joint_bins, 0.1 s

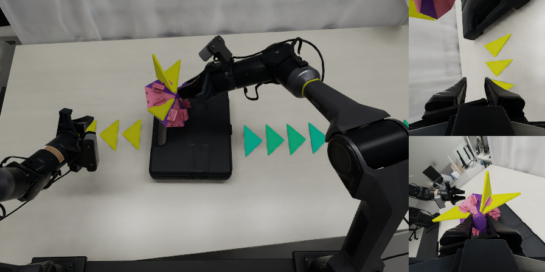R joints 18 118 -87 67 58 -72, 400 9 192, 9 84 -53, 83 -36 -42, 26. L joints 7 95 -21 36 -41 70, 348 254 99, 81 -29 -51, -52 8 -85, 38. Camera -4 2 762, 44 -5 -90, -3 -100 4

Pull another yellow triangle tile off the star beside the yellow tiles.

128 128 128 128 128 128 0 108 112 130 112 136 123 57
